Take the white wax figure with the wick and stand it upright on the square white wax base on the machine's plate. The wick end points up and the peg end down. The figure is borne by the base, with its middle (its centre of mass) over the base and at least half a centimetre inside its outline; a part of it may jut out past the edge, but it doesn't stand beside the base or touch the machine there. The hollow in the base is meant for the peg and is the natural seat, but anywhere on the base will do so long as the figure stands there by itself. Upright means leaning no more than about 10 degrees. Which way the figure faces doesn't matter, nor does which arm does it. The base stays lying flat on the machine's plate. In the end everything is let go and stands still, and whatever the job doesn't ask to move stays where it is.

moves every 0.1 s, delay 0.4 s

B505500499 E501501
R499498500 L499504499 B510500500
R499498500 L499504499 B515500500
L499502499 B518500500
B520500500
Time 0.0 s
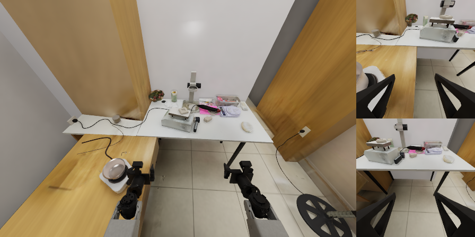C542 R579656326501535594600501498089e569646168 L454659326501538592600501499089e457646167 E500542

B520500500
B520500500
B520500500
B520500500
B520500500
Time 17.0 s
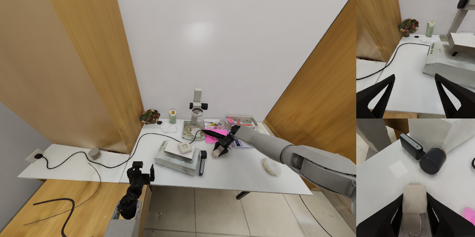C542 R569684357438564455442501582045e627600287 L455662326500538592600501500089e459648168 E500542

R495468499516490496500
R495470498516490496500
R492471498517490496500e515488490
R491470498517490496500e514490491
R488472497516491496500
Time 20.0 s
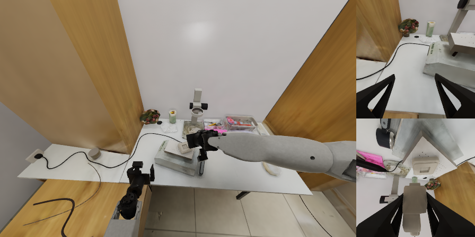C542 R520630349477577560405496469045e637585287 L455662326500538592600501500089e459648168 E500542

R492497504503499500500
R491497503503499500500
R494497503e495506501
R496497503e497505500
hold
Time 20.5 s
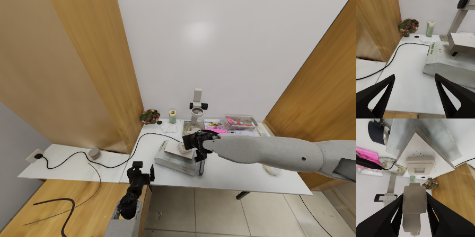C542 R515631350477575563406499466045e633587290 L455662326500538592600501500089e459648168 E500542

hold
R499497502
R499497502
R499497502
R500497502
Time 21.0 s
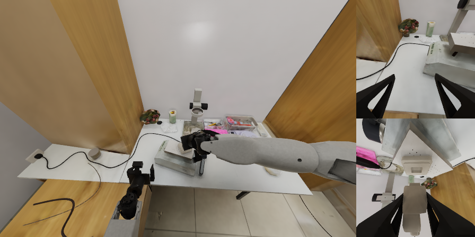C542 R513632350476574563406499465045e632589290 L455662326500538592600501500089e459648168 E500542

R500498501
hold
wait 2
R498504498501500500500
R497508497502499501500
R497512497
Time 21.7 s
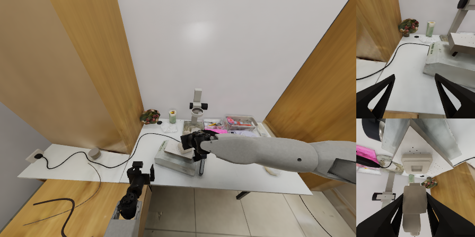C542 R513631350476573564406500465045e632589290 L455662326500538592600501500089e459648168 E500542

R499516496
R500514498
R500510499
R499508499e498511496
R499509499e498512495
R499512497
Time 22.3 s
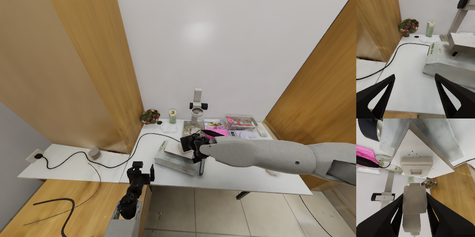C542 R513635350476572565406501465045e632591289 L455662326500538592600501500089e459648168 E500542

R499511496
R498505498
R498502499
hold
hold
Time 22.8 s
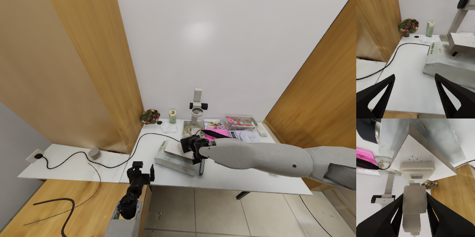C542 R513638350476571566406500465045e631594288 L455662326500538592600501500089e459648168 E500542

hold
R499502498
R500504498
R499506498499501500500
R500508498
R499507498
R500507499
R501508499
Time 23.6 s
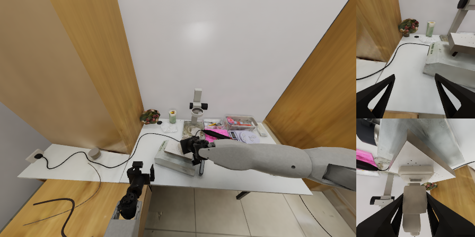C542 R513639350476572565406500465045e631594288 L455662326500538592600501500089e459648168 E500542

R501506499e500508495
R500503499e500507496
R500503498
R501502499
hold
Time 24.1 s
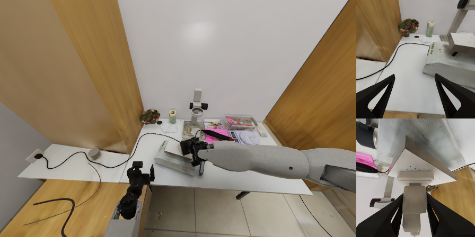C542 R513642350476572565406500466045e631596287 L455662326500538592600501500089e459648168 E500542

hold
R500500500500500500531
R500500500500500500531
R500500500500500500520
hold
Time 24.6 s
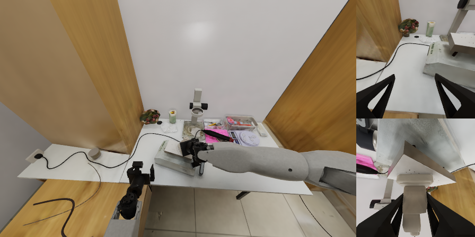C542 R513643349476572565406500466045e630598286 L455662326500538592600501500089e459648168 E500542

hold
hold
hold
R503492493
R506483485
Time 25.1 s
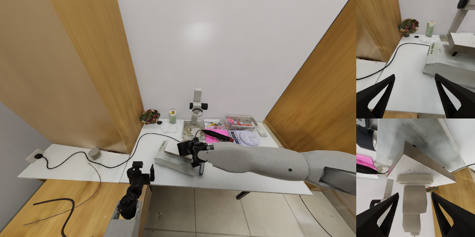C542 R513643349476572565406500466075e631597286 L455662326500538592600501500089e459648168 E500542

R510472476
R514467472
R516466469
R516467468
R510482481
R505494495
R503501501
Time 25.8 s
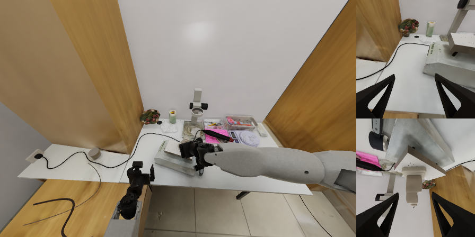C542 R515632339476572565406500466075e635594285 L455662326500538592600501500089e458648168 E500542

R502502500
R501502499
R501502499
hold
hold
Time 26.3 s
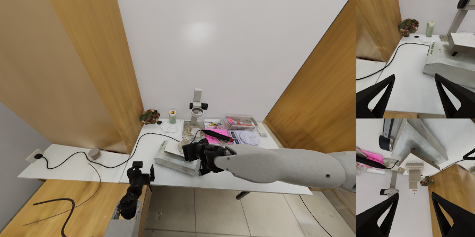C542 R518624333475572565406500465075e639591283 L455662326500538592600501500089e459648168 E500542

hold
hold
hold
hold
hold
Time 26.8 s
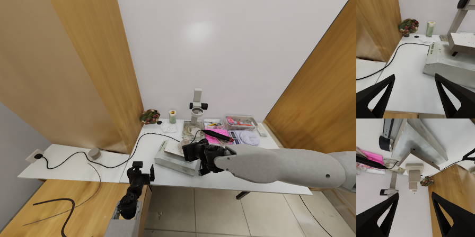C542 R518624333475572565406500465075e639591283 L455662326500538592600501500089e459648168 E500542

hold
hold
hold
hold
hold
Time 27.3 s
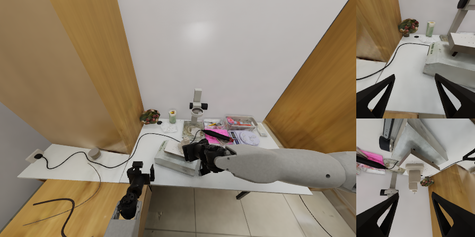C542 R518624333475572565406500465075e639591283 L455662326500538592600501500089e459648168 E500542

done
